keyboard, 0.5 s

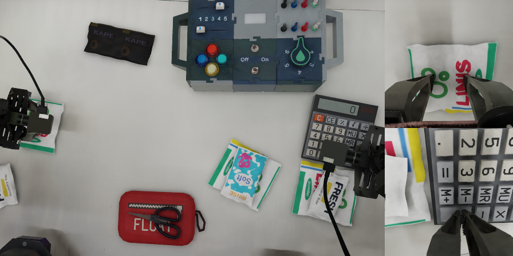R 290 828 9, 4 99 13, 23 -14 96, 0. L -529 836 101, 1 100 0, -20 0 -98, 46. Camera 860, -13 99 10, 99 13 0

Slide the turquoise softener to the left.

R> a6 r31 w6 i3 e1 l2 L> a1 r36 w8 i2
